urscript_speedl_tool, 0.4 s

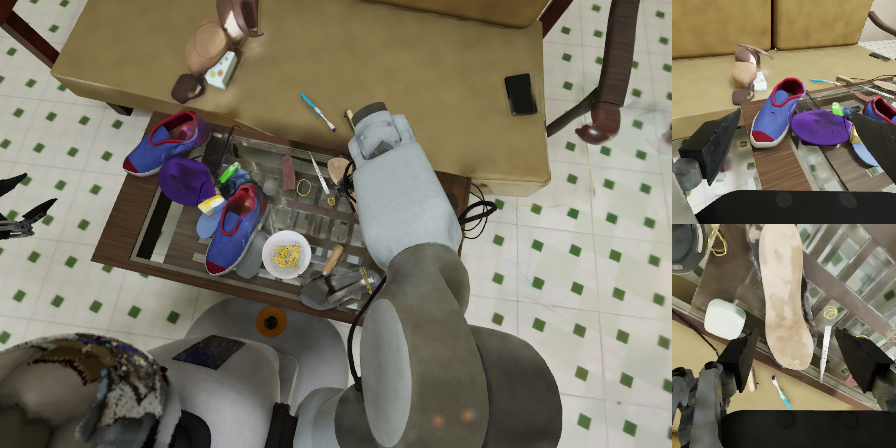R 57 742 277, -5 99 12, -93 0 -37, 67. L -601 615 235, 55 29 78, 82 -4 -56, 92. Camera 945, 0 97 25, 100 0 0

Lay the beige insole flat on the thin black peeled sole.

speedl(in_tool([0.054, 0.037, -0.061, -0.01, -0.05, 0.00]), a=5) # right
rq_move(67) # right
speedl(in_tool([0.000, 0.000, 0.000, 0.00, 0.00, 0.00]), a=5) # left
rq_move(0) # left
